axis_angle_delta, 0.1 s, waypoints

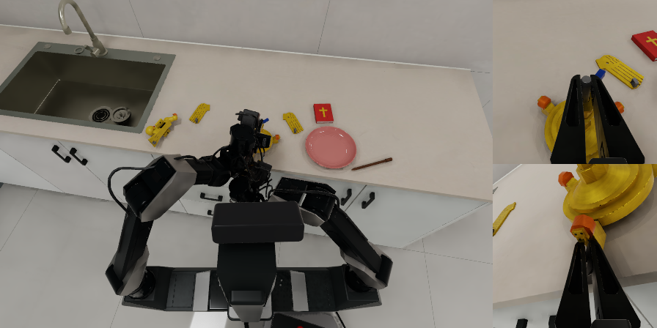R 357 -9 17, 99 -6 -12, -12 -86 -50, 0. L 423 -42 127, 91 -36 -21, -37 -93 0, 10. Camera -115 -7 798, 50 1 -87, -2 -100 -2

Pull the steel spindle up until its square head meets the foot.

right position: -0.2 0.0 0.0; rotation: 0.08 0.19 -0.98 1.1
left rotation: -0.48 -0.61 0.64 0.5; gripper: 0.0
